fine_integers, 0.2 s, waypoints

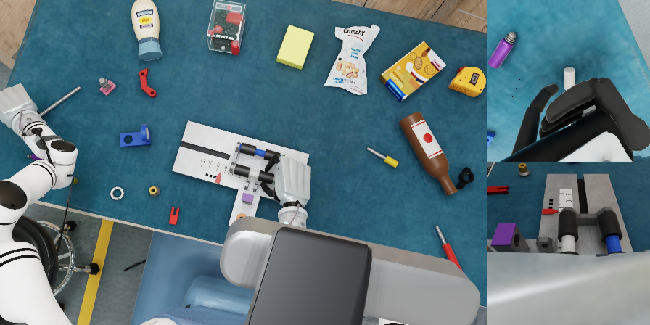R 380 -14 42, 7 77 -64, 100 -9 1, 25, tips -31 81 134, -35 120 133, -30 80 72, -46 83 67, -64 89 60. L 412 590 31, 10 -10 -99, 64 77 -1, 28, tips 34 79 134, 39 123 132, 32 81 71, 49 85 65, 65 90 57. Camera 194 1 1125, 19 4 -98, 20 -98 0
37980,-1400,4196,-17830,-16390,-8421,2480,-3051,8097,13428,-3492,12034,13316,-2953,8002,7220,-4641,8335,6653,-6373,8894,5998,41185,59001,3059,10187,28332,-869,2780,3395,7876,13391,3895,12253,13232,3199,8053,7131,4915,8544,6525,6541,9002,5734

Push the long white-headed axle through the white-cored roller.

37990,-1420,4198,-17827,-16402,-8412,0,-3052,8078,13436,-3490,12021,13311,-2953,8002,7220,-4641,8335,6653,-6373,8894,5999,41163,59114,3126,10172,28338,-807,3366,3395,7877,13390,3888,12171,13205,3199,8053,7130,4913,8545,6521,6541,9002,5734
